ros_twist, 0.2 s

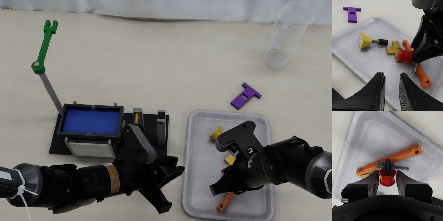R 234 -175 51, 18 13 -97, -49 87 3, 30. L 225 -41 112, 41 -77 -49, -81 -56 19, 16. Camera -15 -45 743, 50 4 -86, 8 -100 0

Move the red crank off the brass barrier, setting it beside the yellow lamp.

right_twist: {linear: {x: 0.001, y: -0.003, z: 0.002}, angular: {x: 0.04, y: 0.02, z: 0.01}}
right_gripper: {position: 0.001}
left_twist: {linear: {x: 0.000, y: 0.000, z: 0.000}, angular: {x: 0.00, y: 0.00, z: 0.00}}
left_gripper: {position: 0.015}
